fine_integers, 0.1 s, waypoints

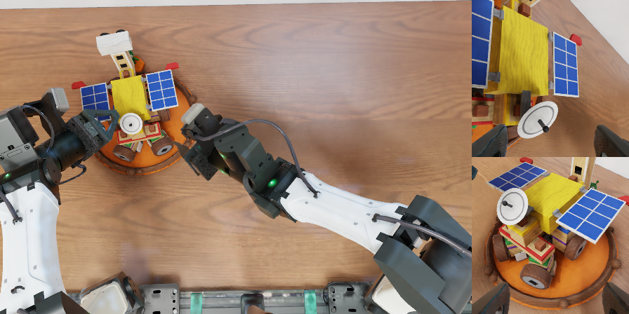R 315 124 173, 58 69 -43, 77 -64 0, 60. L 332 280 198, 72 -43 -55, 13 -69 71, 56. Camera 23 33 887, 32 0 -95, -1 -100 0
31452,12362,17345,-21091,-9928,-13352,5990,33182,27955,19780,22316,5413,8816,5622

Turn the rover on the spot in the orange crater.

31420,12395,17368,-21178,-9917,-13392,6038,33060,27703,25473,25332,3621,10965,5974
